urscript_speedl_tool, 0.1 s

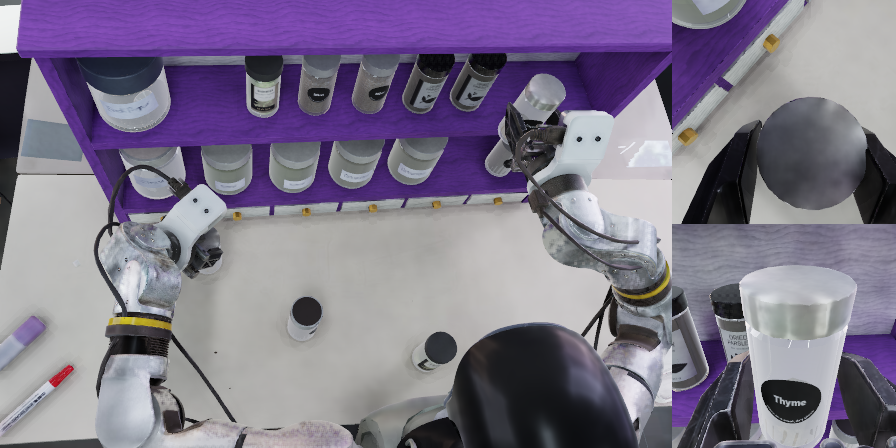R 306 540 397, -10 15 98, 100 0 10, 42. L -78 771 300, 37 83 42, 74 0 -67, 42. Camera 859, 12 91 40, 99 -13 0

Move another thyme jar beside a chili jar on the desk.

speedl(in_tool([-0.014, 0.035, 0.038, 0.04, 0.02, -0.02]), a=5) # right
rq_move(255) # right
speedl(in_tool([0.080, 0.103, 0.041, -0.08, 0.02, 0.06]), a=5) # left
rq_move(255) # left
